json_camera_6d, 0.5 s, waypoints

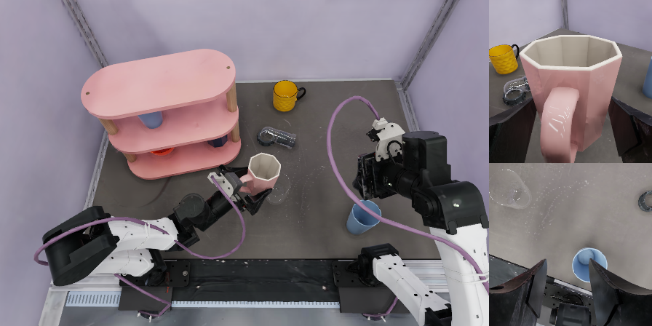R 287 39 742, -25 -22 94, 94 -28 18, 46. L 35 45 840, 78 -61 16, 61 69 -39, 78. Camera 960, -4 -49 -87
{"right": {"position": [0.287, 0.039, 0.742], "rotation": [-0.222, -0.936, -0.273, 0.943, -0.278, 0.184], "gripper": 0.046}, "left": {"position": [0.035, 0.045, 0.840], "rotation": [-0.130, -0.399, -0.907, 0.614, 0.686, -0.390], "gripper": 0.078}}

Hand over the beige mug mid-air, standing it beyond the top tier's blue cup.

{"right": {"position": [0.210, 0.006, 0.690], "rotation": [-0.256, -0.900, -0.354, 0.883, -0.367, 0.294], "gripper": 0.047}, "left": {"position": [0.114, 0.055, 0.783], "rotation": [-0.275, -0.318, -0.907, 0.559, 0.714, -0.420], "gripper": 0.037}}
